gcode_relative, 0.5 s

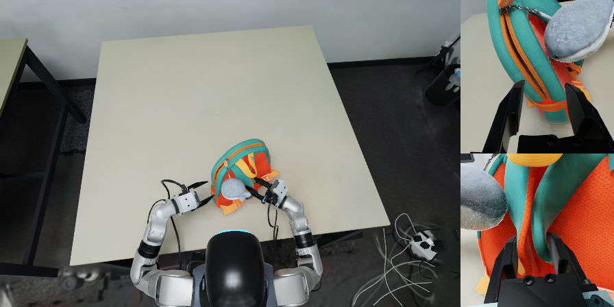R 326 -68 145, 56 83 0, 83 -56 -1, 33. L 293 78 175, 52 -81 -28, -84 -43 -34, 45. Camera 6 5 1004, 45 0 -89, -1 -100 0

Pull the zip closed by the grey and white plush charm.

T1 G91 G1 X0.0 Y0.0 Z0.0 A0.0 B0.0 C0.0 S0.0
T2 G91 G1 X-17.8 Y-30.2 Z10.0 A19.3 B-30.5 C-13.1 S73.7
